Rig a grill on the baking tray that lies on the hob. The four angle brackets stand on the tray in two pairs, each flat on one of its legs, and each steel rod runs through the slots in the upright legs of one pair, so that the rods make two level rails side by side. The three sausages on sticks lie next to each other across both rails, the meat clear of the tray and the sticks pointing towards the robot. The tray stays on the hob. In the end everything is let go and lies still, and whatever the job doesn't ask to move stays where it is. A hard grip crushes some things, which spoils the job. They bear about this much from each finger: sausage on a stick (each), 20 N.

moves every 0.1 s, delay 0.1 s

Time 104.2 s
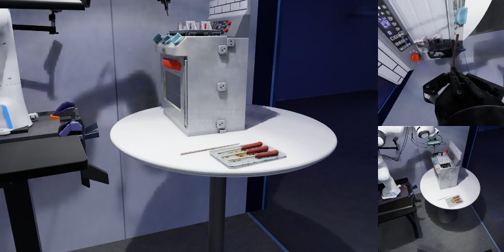C518 R477477594505587549401511489004e375414495

R516489534502492496495
R517496532502493496495
R518502529503493496495
R513502521502494497495
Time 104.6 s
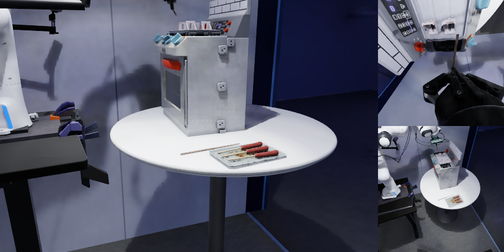C518 R482476602504586552403516482004e381417499

R509508511501496498495
R504511503
R501508499
R499508496
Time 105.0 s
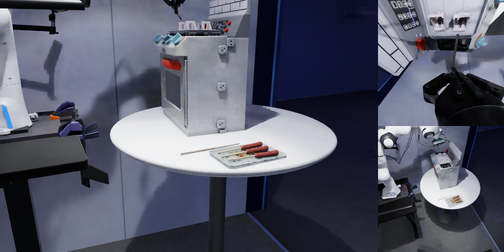C518 R486481606504585553404518478004e386419502

R498507494
R496505493
R496505490
R496504489
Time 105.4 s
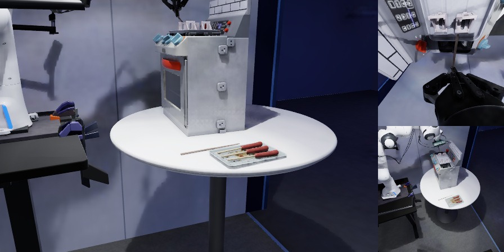C518 R487484606503584553404518478004e387420502

R496504488
R495502489
R495502489
R494501488
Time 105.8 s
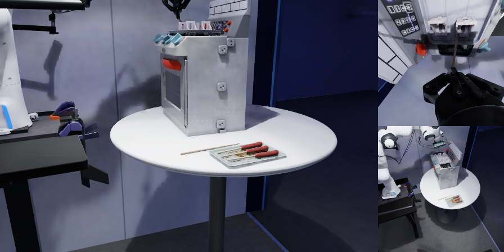C518 R488486604503584553404518478004e387420502

R494500488
R494499489
R493497491
R492496492
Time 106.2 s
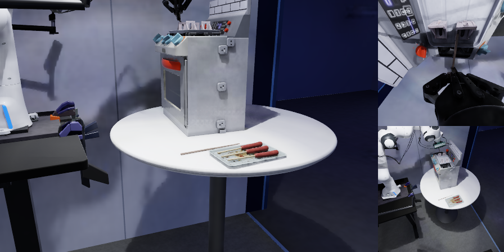C518 R488487603503584554404518478004e387420502

R492496493
R492496493
R492495493
R493495494
R494496496
